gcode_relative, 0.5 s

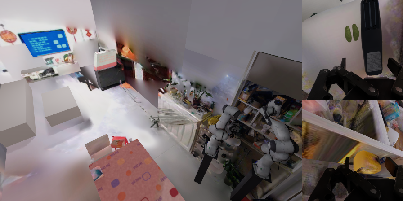R 436 -128 592, 64 2 -77, -4 100 -1, 77. L 336 117 19, 2 1 -100, 71 70 2, 88. Camera -1488 495 1805, 70 38 -61, 48 -88 0

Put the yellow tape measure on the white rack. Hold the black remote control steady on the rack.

T1 G91 G1 X0.4 Y0.6 Z0.4 A0.0 B0.0 C-0.1 S77.6
T2 G91 G1 X0.2 Y0.4 Z0.4
